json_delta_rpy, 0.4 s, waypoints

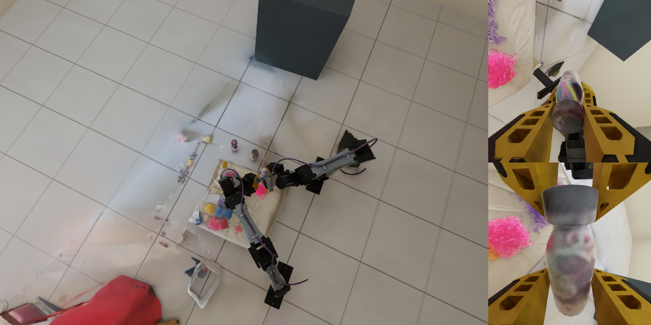R 273 -183 115, 75 -7 -65, 52 -55 65, 49. L 315 -122 135, -40 -82 -41, 39 -56 73, 32. Camera 292 104 1285, 10 -24 -97, -92 -40 1

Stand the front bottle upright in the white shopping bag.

{"right": {"position": {"x": 1.0, "y": 1.2, "z": 2.4}, "rotation": {"roll": 0.1, "pitch": -0.3, "yaw": 0.2}, "grip": 1.00}, "left": {"position": {"x": 1.5, "y": 1.3, "z": -3.4}, "rotation": {"roll": 0.9, "pitch": -0.4, "yaw": 0.4}, "grip": 0.00}}
